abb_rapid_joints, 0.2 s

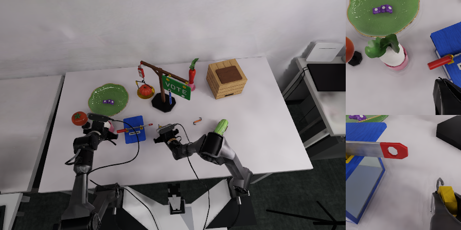R joints 59 121 -51 45 -45 -12, 326 56 32, 80 40 -45, 39 -91 -12, 12. L joints 5 54 -46 -4 48 20, 260 301 212, 61 -1 -79, -22 -96 -15, 0. Camera -148 1 1034, 49 -1 -87, -7 -100 -3
T_ROB_R: MoveAbsJ [59.4,121.2,-51.0,45.4,-44.7,-11.7], vmax, fine, tool0;
T_ROB_R: g_MoveTo 12.5;
T_ROB_L: MoveAbsJ [5.4,53.9,-46.3,-4.2,48.0,20.5], vmax, fine, tool0;
T_ROB_L: g_MoveTo 0.0;

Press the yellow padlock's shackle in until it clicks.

T_ROB_R: MoveAbsJ [62.1,118.6,-53.1,54.1,-47.6,-7.2], vmax, fine, tool0;
T_ROB_R: g_MoveTo 0.0;
T_ROB_L: MoveAbsJ [2.0,61.3,-52.1,-7.7,51.7,31.2], vmax, fine, tool0;
